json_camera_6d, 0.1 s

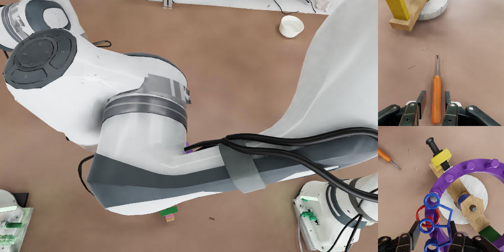R -162 73 498, -7 37 93, 94 33 -6, 49. L -306 -89 707, 20 79 58, -86 43 -28, 32. Camera 706, 10 -39 -92
{"right": {"position": [-0.162, 0.073, 0.498], "rotation": [0.328, -0.869, 0.369, 0.942, 0.330, -0.059], "gripper": 0.049}, "left": {"position": [-0.306, -0.089, 0.707], "rotation": [0.471, 0.446, -0.761, -0.859, 0.428, -0.281], "gripper": 0.032}}

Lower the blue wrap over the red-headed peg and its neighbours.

{"right": {"position": [-0.161, 0.073, 0.501], "rotation": [0.328, -0.870, 0.368, 0.942, 0.330, -0.059], "gripper": 0.009}, "left": {"position": [-0.306, -0.089, 0.707], "rotation": [0.471, 0.445, -0.761, -0.859, 0.428, -0.281], "gripper": 0.032}}
